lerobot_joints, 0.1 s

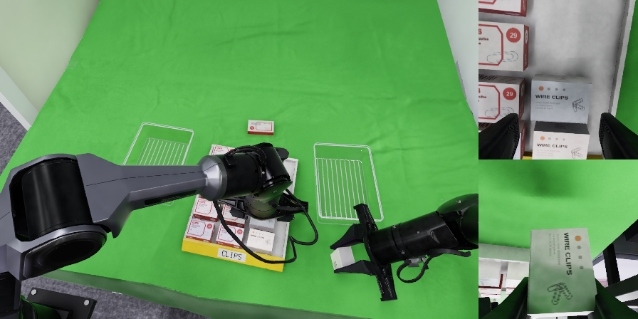R joints -8 99 -34 44 57 32, 192 -202 75, -15 63 -76, -97 -24 -2, 37. L joints -54 123 -89 6 55 -61, 264 -46 72, 12 -2 -99, 1 -100 2, 58. Camera 12 -38 689, 51 8 -85, 15 -99 0
{"right_j1.pos": -8.1, "right_j2.pos": 99.3, "right_j3.pos": -34.3, "right_j4.pos": 44.0, "right_j5.pos": 57.2, "right_j6.pos": 32.0, "right_grip.pos": 37, "left_j1.pos": -54.2, "left_j2.pos": 123.0, "left_j3.pos": -89.1, "left_j4.pos": 6.0, "left_j5.pos": 55.4, "left_j6.pos": -60.8, "left_grip.pos": 58}

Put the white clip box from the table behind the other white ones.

{"right_j1.pos": -7.9, "right_j2.pos": 97.7, "right_j3.pos": -35.0, "right_j4.pos": 42.6, "right_j5.pos": 58.0, "right_j6.pos": 1.2, "right_grip.pos": 26, "left_j1.pos": -50.6, "left_j2.pos": 121.1, "left_j3.pos": -88.1, "left_j4.pos": -1.6, "left_j5.pos": 57.6, "left_j6.pos": -60.9, "left_grip.pos": 58}
